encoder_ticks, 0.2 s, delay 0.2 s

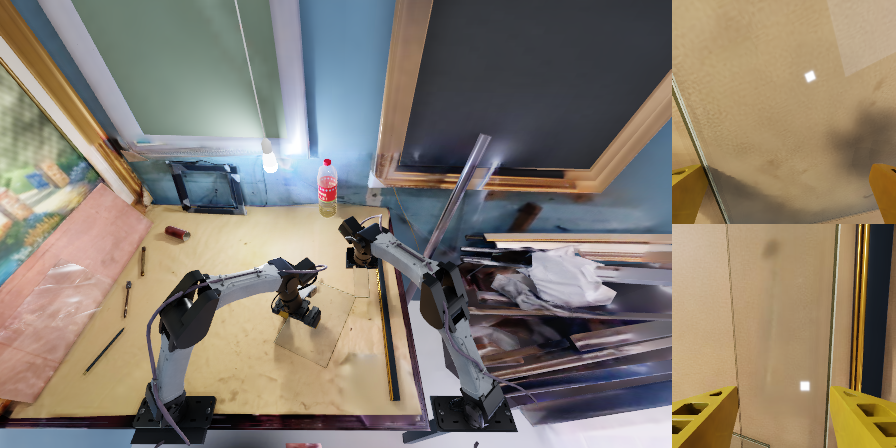R joints 37 135 121 -63 12 36, 432 -117 77, 30 -2 -95, -1 -100 2, 52. L joints -46 122 88 -57 13 -22, 251 92 22, -16 -14 -98, -39 -90 20, 94. Camera -108 -27 888, 67 0 -74, 0 -100 0
2467,3585,3428,1335,2182,2455,52,1523,3440,3055,1402,2192,1802,94

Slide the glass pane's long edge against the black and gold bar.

2467,3585,3428,1335,2182,2455,47,1471,3435,3049,1420,2225,1695,94
